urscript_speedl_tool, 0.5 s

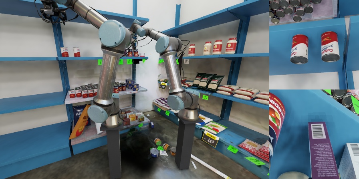R -136 -110 1346, -55 78 30, -48 0 -88, 18. L -545 -257 908, -25 53 81, -96 0 -29, 66. Camera 794, 0 26 97, 100 1 0

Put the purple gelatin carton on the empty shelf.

speedl(in_tool([0.003, -0.001, 0.012, 0.00, 0.01, 0.00]), a=5) # right
rq_move(149) # right
speedl(in_tool([0.000, 0.000, 0.000, 0.00, 0.00, 0.00]), a=5) # left
rq_move(62) # left
